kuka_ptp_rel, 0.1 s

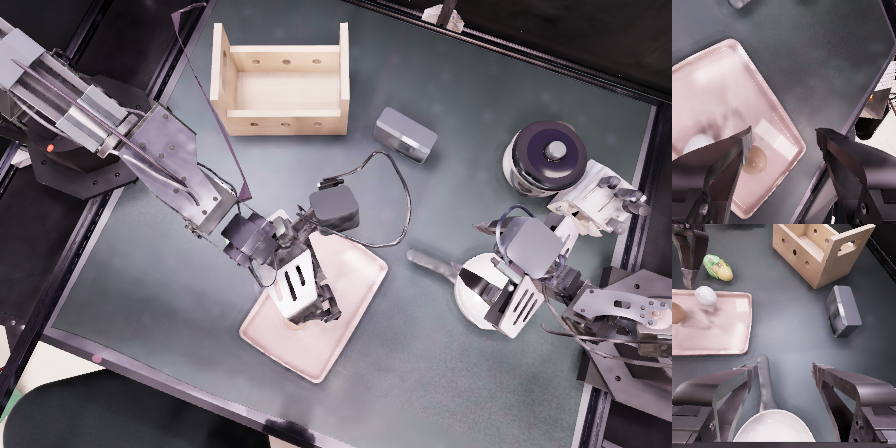R joints 15 -22 57 -63 28 77, 10 -138 142, 24 69 -68, 97 -24 11, 54. L joints -15 5 29 3 18 -67, -112 18 120, -13 -58 -80, -63 -58 52, 54. Camera -143 1 708, 21 6 -98, 35 -94 1

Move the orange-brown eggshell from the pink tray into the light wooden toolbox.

L: PTP_REL {A1 -1.51, A2 1.09, A3 -2.23, A4 1.02, A5 5.11, A6 -3.07}
